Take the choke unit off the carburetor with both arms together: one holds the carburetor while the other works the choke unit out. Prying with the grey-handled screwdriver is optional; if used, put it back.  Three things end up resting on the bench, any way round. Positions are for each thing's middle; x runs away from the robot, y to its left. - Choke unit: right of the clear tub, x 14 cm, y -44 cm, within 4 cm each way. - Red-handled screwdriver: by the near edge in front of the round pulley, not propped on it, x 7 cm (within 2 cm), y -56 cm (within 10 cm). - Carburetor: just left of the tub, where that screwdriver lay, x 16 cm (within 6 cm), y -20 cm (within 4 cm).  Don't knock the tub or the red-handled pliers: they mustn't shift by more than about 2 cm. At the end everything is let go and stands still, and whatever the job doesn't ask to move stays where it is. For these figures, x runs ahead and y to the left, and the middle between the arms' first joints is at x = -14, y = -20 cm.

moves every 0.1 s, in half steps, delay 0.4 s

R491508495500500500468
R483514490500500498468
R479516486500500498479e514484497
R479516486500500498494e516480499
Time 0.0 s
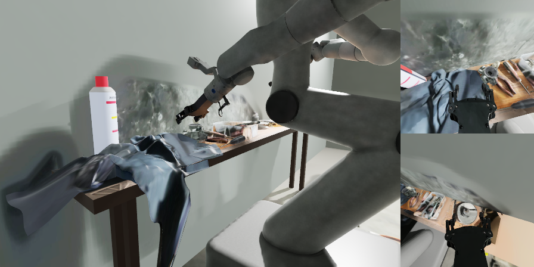C511 R591494565422559523530503595071e663462473 L488526443446559561574500567071e569455347

R482522482
R480518484
R481516486500498498500
R481516486e502496498
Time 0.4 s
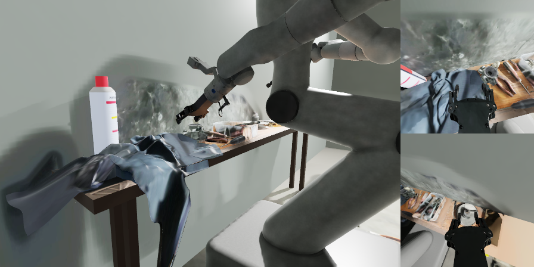C511 R588496564423559524531502595040e663462472 L488526443446559561574500567071e569455347

R481516486498500498500
R480518484
R479518486500498496500
R479516486
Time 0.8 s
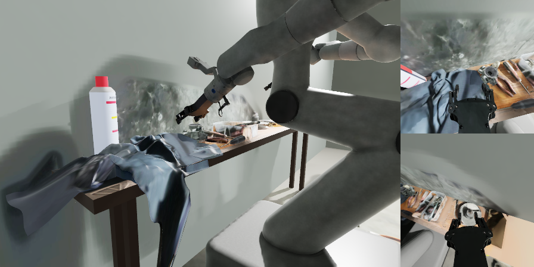C511 R585500561424561523530502595040e664461471 L488526443446559561574500567071e569455347

R479514486
R479516486
R479516486500500498500
R479516486
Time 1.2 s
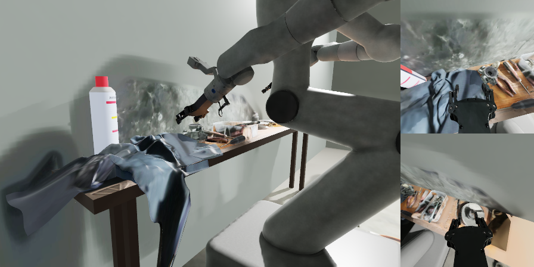C511 R581503559425562522530502595040e664461470 L488526443446559561574500567071e569455347

R479516486
R479516486500500498500
R477514486
R477514486
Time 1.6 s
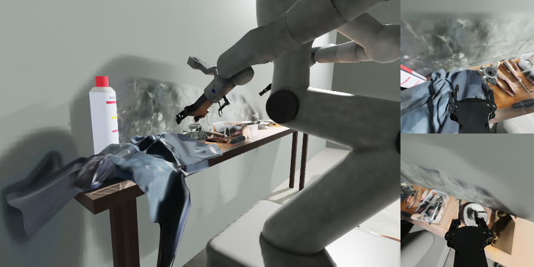C511 R577507556426563522530501595040e663461470 L488526443446559561574500567071e569455347

R479516486498500498500
R479516486
R477514486
R479514486500500498500
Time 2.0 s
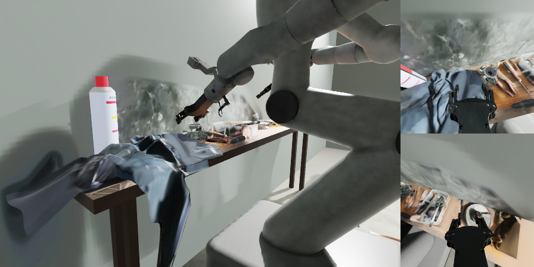C511 R573510553427564523530501595040e662463469 L488526443446559561574500567071e569455347

R479514486
R476514484
R479514486500500498500
R479514486
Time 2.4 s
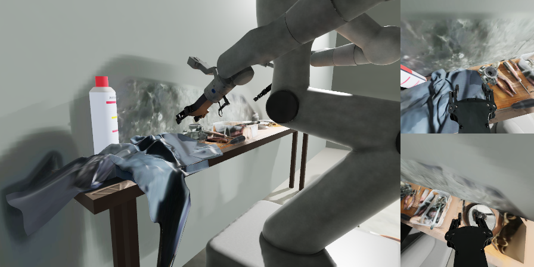C511 R569513551428566522530501595040e661464469 L488526443446559561574500567071e569455347

R476512484
R478512484500500498500
R478512484
R476510482
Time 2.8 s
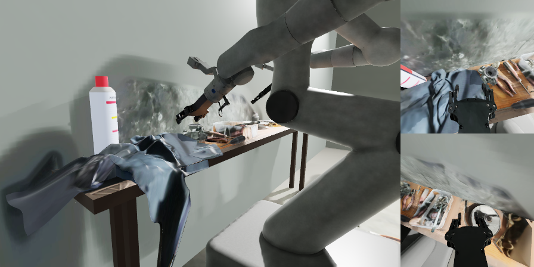C511 R565517548429567522530500595040e659465468 L488526443446559561574500567071e569455347

R476512482498502498500
R476510484
R474508482
R478510484502502500500
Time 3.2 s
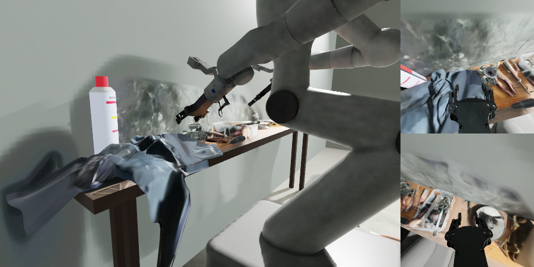C511 R561519545430568523530499595040e658466468 L488526443446559561574500567071e569455347

R478510482
R476508480500502498500
R476508482
R474506482
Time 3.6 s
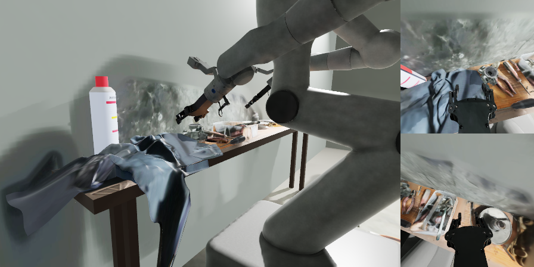C511 R557522542431569523532499595040e656468467 L488526443446559561574500567071e569455347

R478508482500502500500e498504502
R478508482e498502504
R478508478500500498500
R478508480500502498500
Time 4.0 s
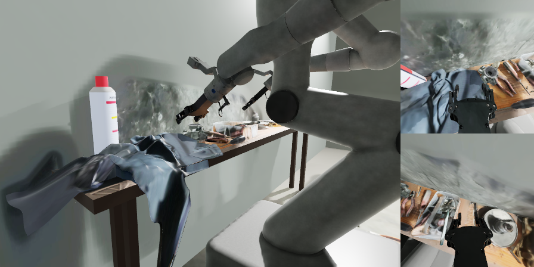C511 R553524539432569525533498594040e654469466 L488526443446559561574500567071e569455347

R476506480
R476504480500502498500
R478506480
R476502478500504500500e499504506
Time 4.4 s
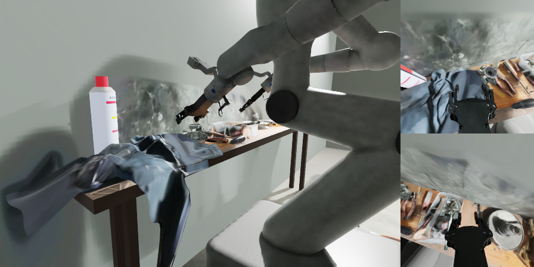C511 R549526535434570526534498594040e653470465 L488526443446559561574500567071e569455347

R478504480e499504506 L501500506500506500500
R478504476500500498500 L503502512500512500500
R478504480500502498500 L501502512500512500500
R476502480500504500500 L499502512500512500500
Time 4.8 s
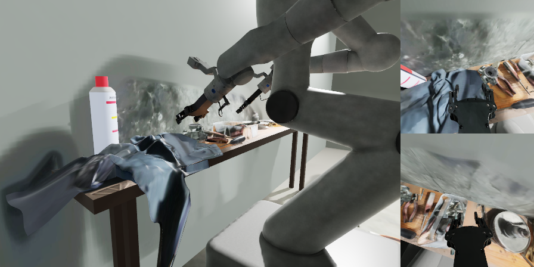C511 R545527532435571527536497593040e650471464 L488526443446559561574500567071e568455347

R478504480 L499502512500514502500e467502487
R478504478500502500500e497506508 L499502512500514502500e467502487
R478504478500504498500e497506512 L503502514500514500500
R478504476 L503502514500514500500
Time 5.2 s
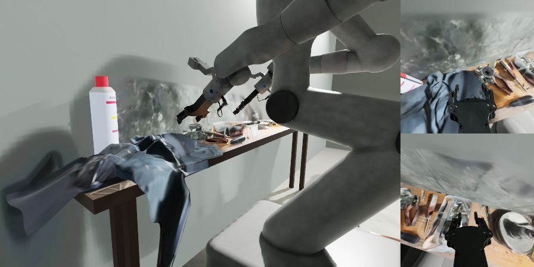C511 R541528528437572529538496592040e649472464 L489527445451559565579499561071e565455345

R478504478500502500500 L501502512500512500500
R478504480502504498500 L501502512500512500500
R476504478e488510505 L501502514500514500500
R476502478500502500500e493510513 L499502514500514500500
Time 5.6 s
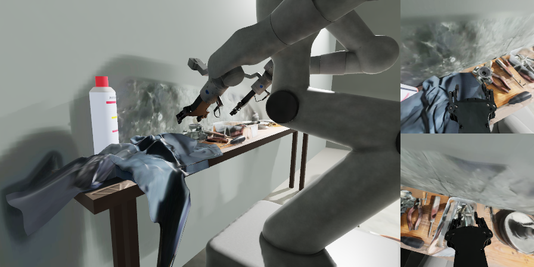C511 R536528524438572531541496591040e647473464 L489527448457558569585499553071e559456343

R480504480500502500500 L499502512500514502500
R478504476500502498500 L501502512500514502500
R478504478500504498500 L503502514500512500500
R476502478e487510507 L501500514500512500500
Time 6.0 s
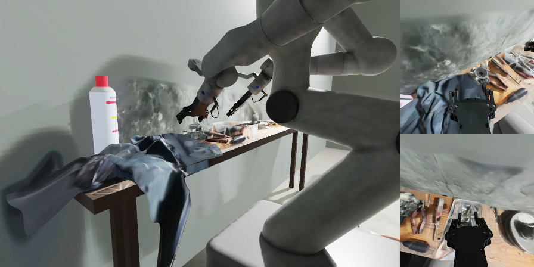C511 R532529520439572533543494590040e644475463 L490527451464558573590499544071e554457343

R478504478500504500500e489510515 L503502514500514500500
R478504480 L501502514500514500500
R478506478500502498500 L501502514500514500500
R478506480 L501502514500514502500
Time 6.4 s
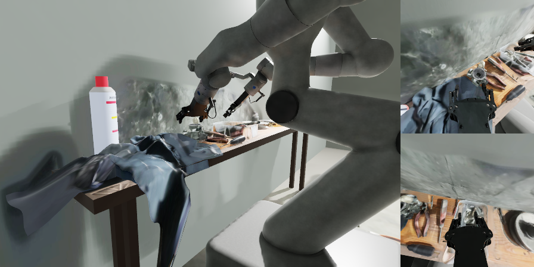C511 R528530516441573535545494589040e641476462 L490527453471558576593500536071e549458342

R478504478500502500500e485510507 L501502514500512502500
R478504478502504500500e487510513 L501502514500512500500
R478506478 L501502514500514500500
R478506478500502498500 L501502512500514500500
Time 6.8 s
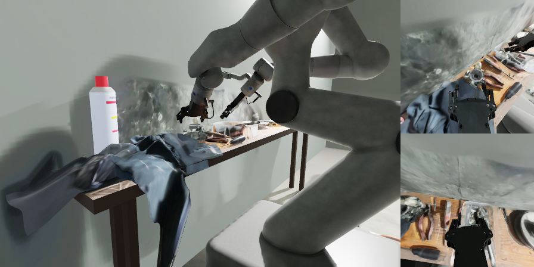C511 R524531512443573537547493588040e639478463 L491528456479558579597500526071e544459342

R480506482 L501500512502512500500
R480504480500502500500e485510513 L501500512502512500500
R482504484e490512521 L501502510500510502500
R483504488502500500500 L501502510500508502500
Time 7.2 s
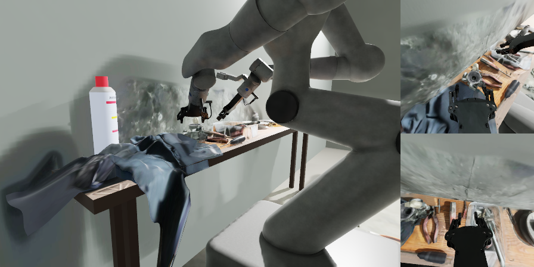C511 R521532508444573539549492587040e636480463 L492528459487558580599500517071e539460343

R487504487502502500500 L503502510500508500500
R487504487e489508515 L501500508500508500500
R487504487500502500500e490510523 L499500506500508500500
R487502493 L499502506500508500500
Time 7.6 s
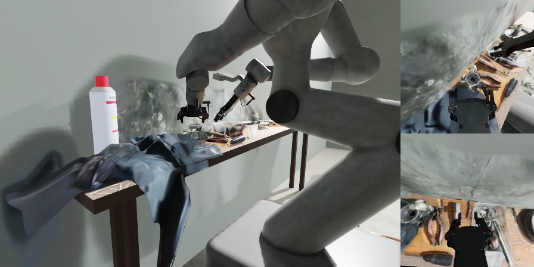C511 R517533504446574540551491586040e632481464 L492529461493557582600500509071e535461344

R489502491 L501500506
R491502491500502500500 L501500506500504500500
R493500493e494508521 L500500504500504500500
R493500493e495510531 L498502504500504502500
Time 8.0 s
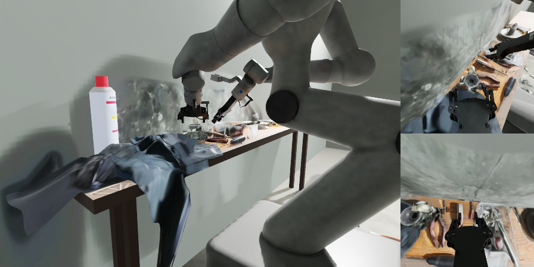C511 R515535502447574541552491585039e630482466 L492529462497557582600500504071e532462345

R492500497 L500502504500504500500
R491502495 L502500504500504500500
R493504495502502500500 L500500504500504500500
R493502493e490506519 L500502504500506500500
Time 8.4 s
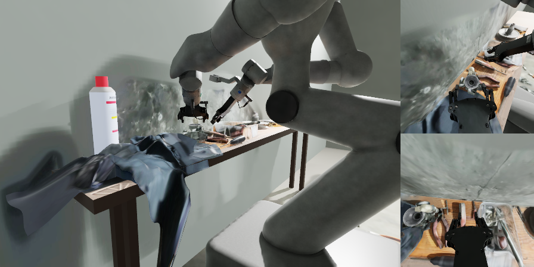C511 R514535500447574541553491584039e629483467 L492529463500557582600500501071e530463345

R491502491e490508525 L498502504
R492500497 L500500504500504500500
R493502495
R493502495 L500500504500504502500
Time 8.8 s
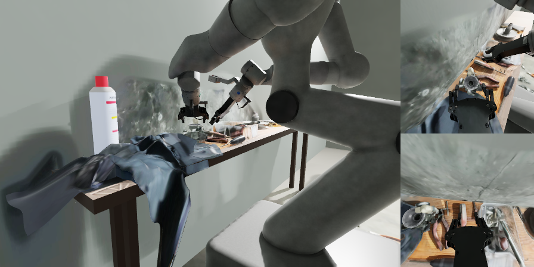C511 R513536500448574542554490584039e628484469 L493529464502557582600500498071e529463346

R491500495500502498500e488506517 L500502504500506502500
R493500495e488506523
R494498499
hold
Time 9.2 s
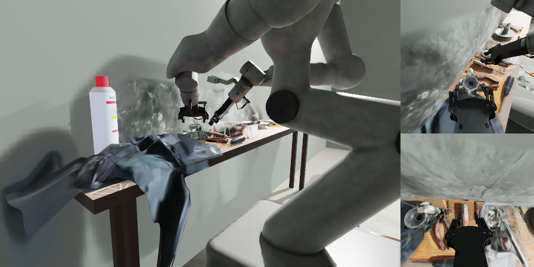C511 R512536498448574543554490584039e627485472 L493529465504557582600500495071e528463346

hold
hold
R496512502 L502506504
R494522505500498500500 L503512510
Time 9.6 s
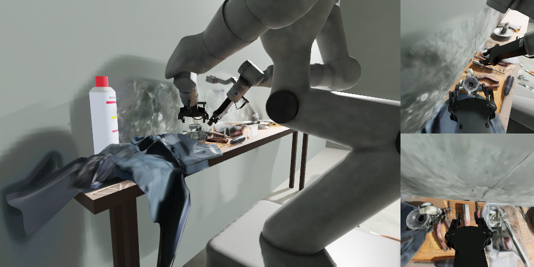C511 R511536498449574543555490583039e625486474 L493529465505557582600500493071e527464347

R494524505 L503512512
R495524507500498500500e495504529 L501512512500502498500
R495528507e495504533 L501516514
R497516506 L499510510
R498512502 L501508510
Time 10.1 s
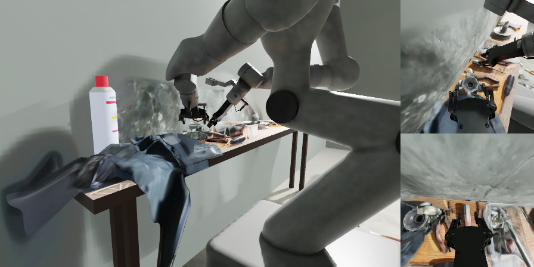C511 R510539498448574543554490584039e625486476 L493531466506557582600500493071e526465348

R498514502 L501510510
R500518500 L501510512
R500518500e498502520 L501510512
R500518500e498502522 L501510512
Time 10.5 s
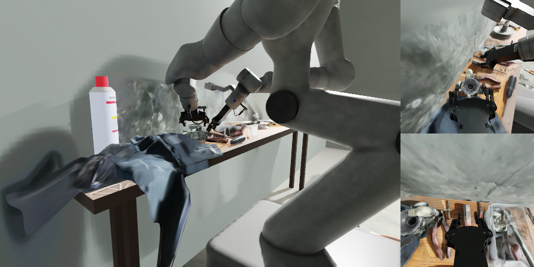C511 R510543499448574542553490584039e624487480 L494533468507557582600500491071e526467350

R498516504 L501510512
R500510500502498500460 L499506508500500500460
R500502500500498500460 L498502504500500500460
R500500500500500500473 L500500502500500500460
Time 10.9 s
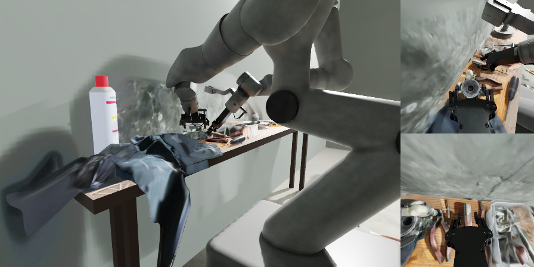C511 R510547499448574542553490584039e623487482 L494535470507557582600500491071e526469352

R500500500500500500474 L500500502500500500460
R500500500500500500474 L500500502500498500460
R500500500500500500474 L500500500500498500460
R500488500 L502496498
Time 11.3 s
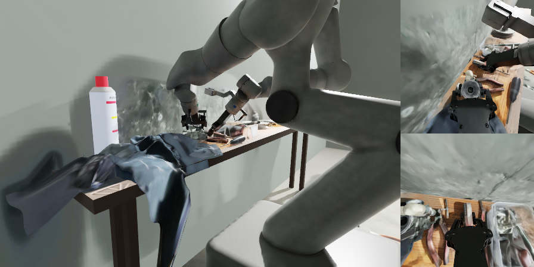C511 R510549499448574542553489584026e623487483 L494537471507557582600500491052e525470353

R500476498 L504492498
R500470498 L504488498
R500474498 L502484500
R500474498 L502482500
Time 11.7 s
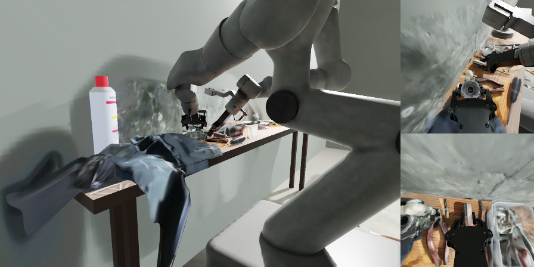C511 R510548499448574542553489584026e623487483 L494537471507557582600500492052e526470353

R500476498e501500510 L502484502
R500480498e501500512 L502486502
R498480500 L500486502
R500482500 L500486502
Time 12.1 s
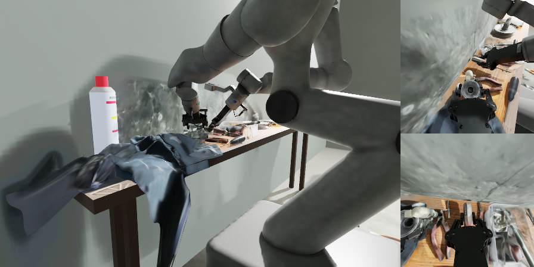C511 R510543499448574542552489584026e623487483 L495535470507558581600500492052e526469352

R502484500 L500486502
R504486498 L500486502
R504488498 L500488502
R504490500 L500488502
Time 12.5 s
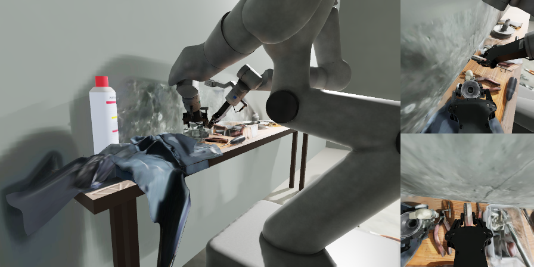C511 R510539499448574542553489584026e623487484 L495534470507558581600500492052e526468351

R504492500e503500510 L500490502
R504494502e503500512 L498490502
R500490502 L498488504
R500488500 L500488504
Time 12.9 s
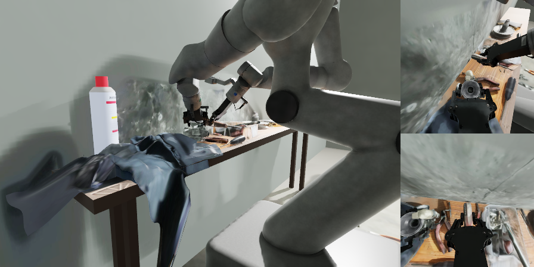C511 R510536498448574542553489584026e624487484 L496533469507558581600500492052e526468351

R502490500 L500488502
R504492500 L500490502
R506492499 L500490502
R506492499 L500488504
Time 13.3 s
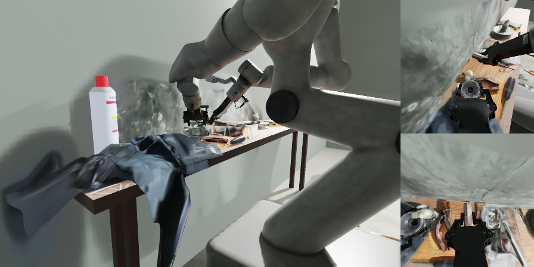C511 R511535499448574542553489584026e624487485 L496532469507558581600500492052e526467350

R506494499 L500488504
R506494499 L498488502
R504492502 L500490502
R504494502 L500490502
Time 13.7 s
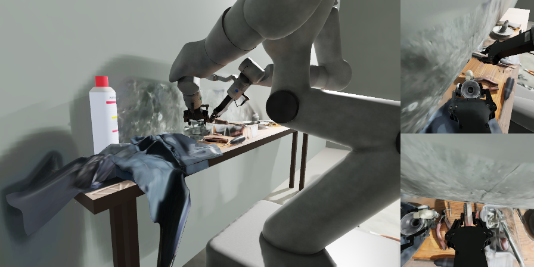C511 R511533499448574542553489584026e625487485 L496532469507558581600500492052e526467350

R502498502 L500492504
L498492504
L498492504
L498492504
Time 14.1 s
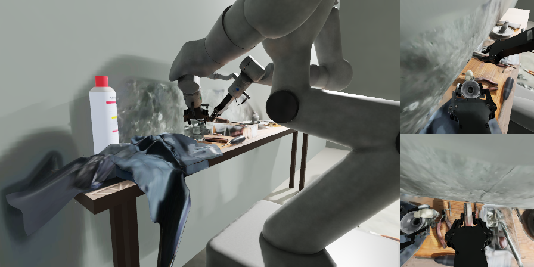C511 R512532499447574542553489584026e625487485 L496531469507558581600500492052e526466349

L498492504
L498492504
L498494504
L500496502
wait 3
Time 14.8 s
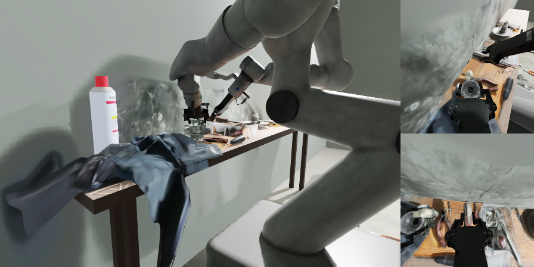C511 R512532499448574542553489584026e626487485 L496531469507558581600500492052e527466349

hold
R510498503500492500490
R523498508500484500490
R529500513502482500490
R529500513502482500490
R529500511500480500490
R529500513500482500490
R528500515502482500490
